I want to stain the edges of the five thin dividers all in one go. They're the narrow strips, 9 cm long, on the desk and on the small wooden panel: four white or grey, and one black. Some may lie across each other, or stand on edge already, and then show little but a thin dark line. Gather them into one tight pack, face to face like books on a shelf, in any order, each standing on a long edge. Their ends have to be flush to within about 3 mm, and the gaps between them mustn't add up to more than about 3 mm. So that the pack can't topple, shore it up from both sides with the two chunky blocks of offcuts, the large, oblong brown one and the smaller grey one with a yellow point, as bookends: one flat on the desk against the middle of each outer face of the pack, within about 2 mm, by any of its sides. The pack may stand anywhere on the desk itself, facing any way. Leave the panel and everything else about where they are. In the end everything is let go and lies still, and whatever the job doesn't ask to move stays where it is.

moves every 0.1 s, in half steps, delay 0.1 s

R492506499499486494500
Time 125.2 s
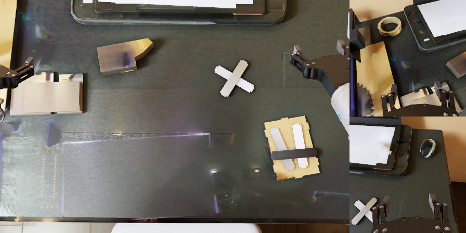C574 R561677334492557582599498512071e584670208 L420681332519560578597503475071e432674213

R484510501497470488500
R488514501495464484493
R490512503497466484493
R490512503497466484492e592436529
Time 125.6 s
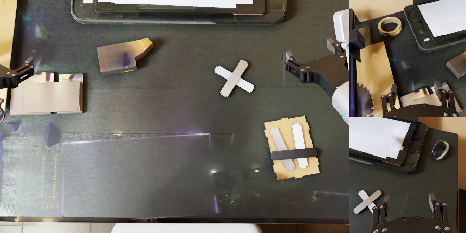C574 R557679334479559578595492531068e596664211 L420681332519560578597503475071e432674213

R490512501495464484495e587430534
R494512503498464482493
R491510505498466482495
R490512503497466484494
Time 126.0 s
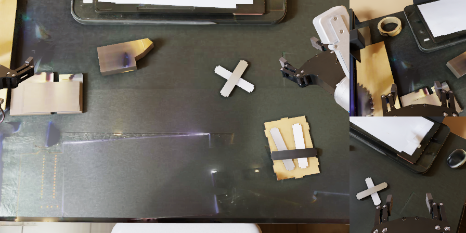C574 R553682333466564569582484555060e611652217 L420681332519560578597503475071e432674213

R489508505497464484500
R491510505497466484494
R491506507499466484495
R489506507499466486494
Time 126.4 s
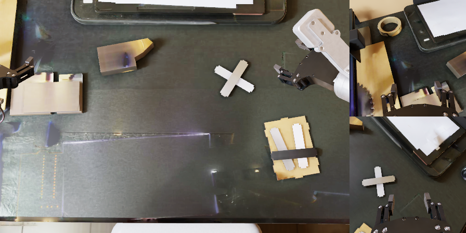C574 R550685333457570557563478574053e617643225 L420681332519560578597503475071e432674213

R489506509497466486500
R487506509497466486494
R485504509499466486500
R485504509499466486494
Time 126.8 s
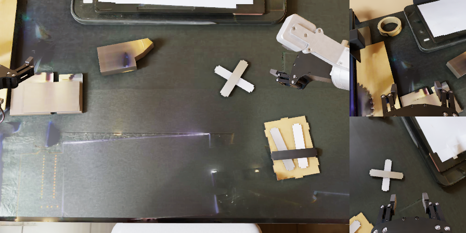C574 R547688333451576543540475588047e618638234 L420681332519560578597503475071e432674213

R483506508499464486500
R481506508499464486495
R481508508497466488500
R481508508497466488500
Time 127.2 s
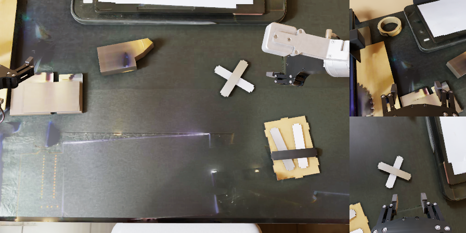C574 R543691333450582529513474596041e615637243 L420681332519560578597503475071e432674213

R481508506497466488500
R479508506499464488500
R479510506499464486500
R479510506497466486495e473470558
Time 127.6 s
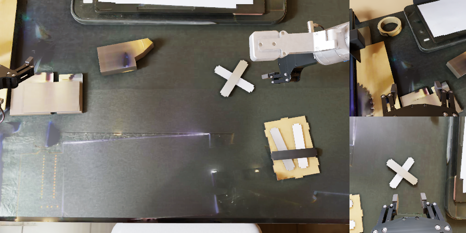C574 R540694333453587514486477596040e610635253 L420681332519560578597503475071e432674213

R477510506497466488495e473464558
R485508511499464486500
R483510508497464486500
R479514506497466486500
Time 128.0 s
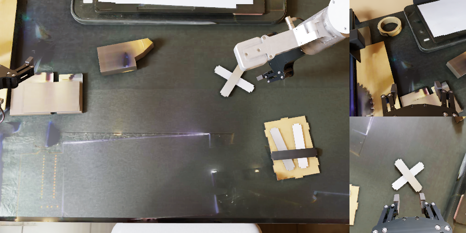C574 R537698333460591500460482590036e604631263 L420681332519560578597503475071e432674213

R477514506497466486500e457468550
R478514504497464488500e455462550
R485510511499464486500
R489504507499480492500
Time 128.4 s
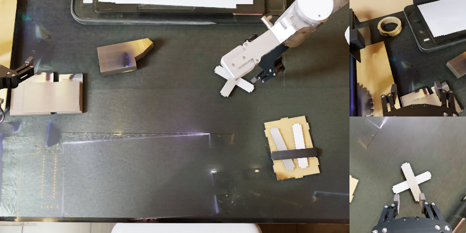C574 R533702333470595489437489577036e595627272 L420681332519560578597503475071e432674213

R486506503499482492500
R490510501499478492500e465472527
R488508505499476492500
R495502508501488494500
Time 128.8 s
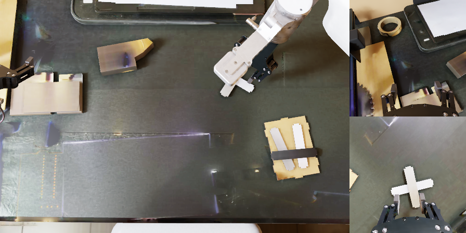C574 R531704333477596483425494566036e588623277 L420681332519560578597503475071e432674213

R492504503501488494500
R494508501499484492500e468474519
R490508501499480492500e458472522
R493504507501484492500
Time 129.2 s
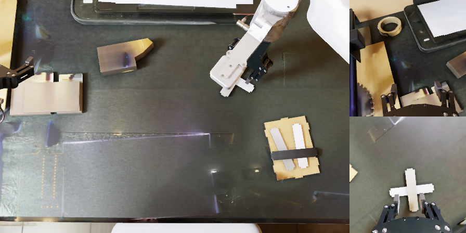C574 R530706333484597480418498558036e582620280 L420681332519560578597503475071e432674213

R493500505500492496500
hold
hold
hold
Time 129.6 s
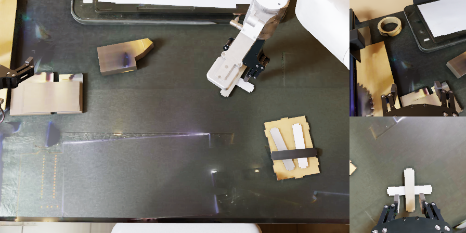C574 R529706333487597479415500553036e578619282 L420681332519560578597503475071e432674213

hold
R502506504
R503510506
R502512504
R500514502e489482507
R500514504e485478509
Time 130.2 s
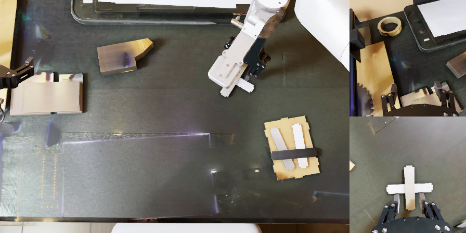C574 R529708334487597479415500553036e577619283 L420681332519560578597503475071e432674213

R507506511
R501506508
R500512502
R500512500e489486505
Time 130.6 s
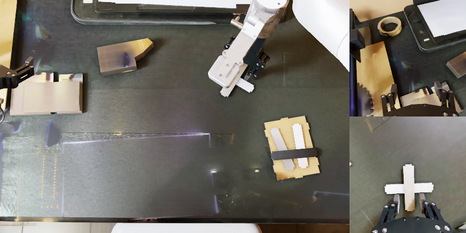C574 R530709335487597480415500553036e575617284 L420681332519560578597503475071e432674213

R500512498e489484505
R505508507
R500512504
R498516500
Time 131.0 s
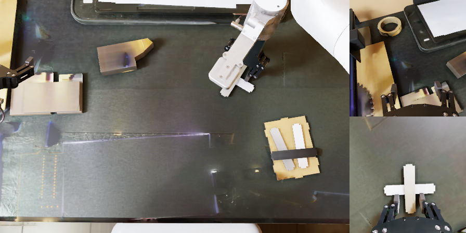C574 R530712336487597480415500553036e573615284 L420681332519560578597503475071e432674213

R498516496
R498516498e488494503
R500500500
R500500500500500500500
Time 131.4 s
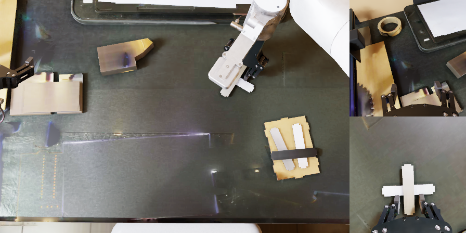C574 R529713336487597479415500553035e571615285 L420681332519560578597503475071e432674213

R500500498
hold
hold
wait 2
R500504498500500500490
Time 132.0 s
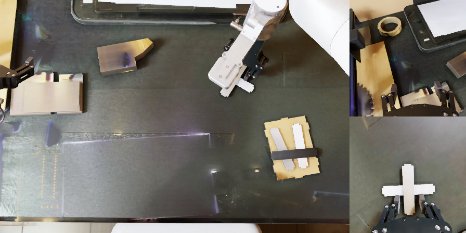C574 R530713336487597479416500554035e571614285 L420681332519560578597503475071e432674213

R500508498500502500490
R500506500500502500475
R500506498500500500480
R500502498500500500488
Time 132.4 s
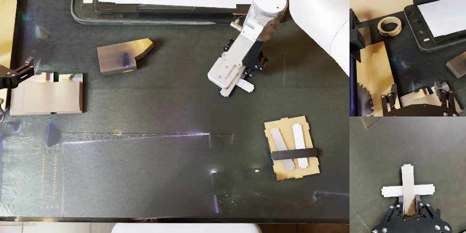C574 R529713336486597480416499554018e571615285 L420681332519560578597503475071e432674213

R500502498500500500491
R500502498500500498491
R500502500500500498491
R502486500498512500490
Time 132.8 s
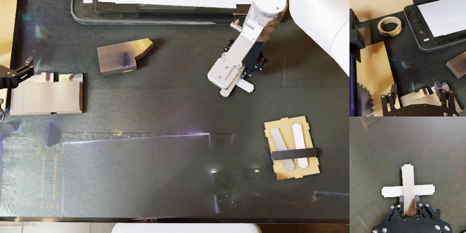C574 R529713336486597480416499554017e572614285 L420681332519560578597503475071e432674213

R504472500498526500490
R506472503500536500490e534462497
R508484503502538500490e532466497
R512492503502538498490
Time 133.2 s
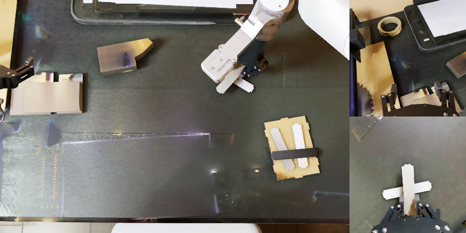C574 R529710335482597482428500570017e576611284 L420681332519560578597503475071e432674213

R510494503500538498490
R506494503500540500490
R504494502500540500490
R506496501500540500490
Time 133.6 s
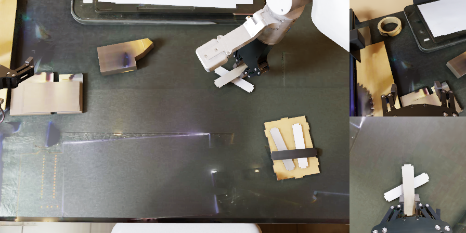C574 R531709336479597487451501587017e582608283 L420681332519560578597503475071e432674213

R506496503502538500490
R506496501502538500490
R504494500500540500490
R504494500500540500490
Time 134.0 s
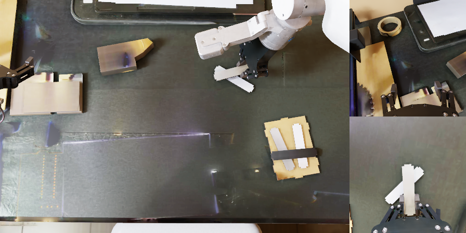C574 R532709336476597494478500598017e588607281 L420681332519560578597503475071e432674213

R504496500500538500490
R506498499500538502490
R506500499500540502490
R506500499500540500490
